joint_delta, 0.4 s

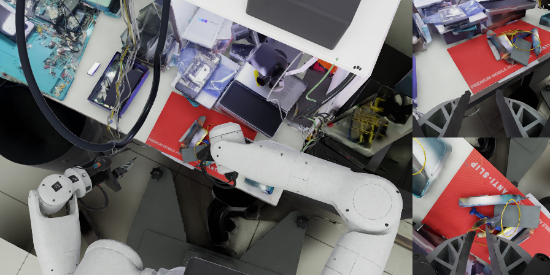R joints 4 -79 -21 -96 -27 -31 60, 379 76 108, 18 8 -98, -53 85 -3, 18. L joints 127 -76 -132 -114 1 10 -67, 293 329 84, 70 -44 -56, -59 -80 -11, 36. Camera 129 41 1261, 23 8 -97, 31 -95 0

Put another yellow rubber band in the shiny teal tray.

R484433527602441354425501 L500500500500500500500499
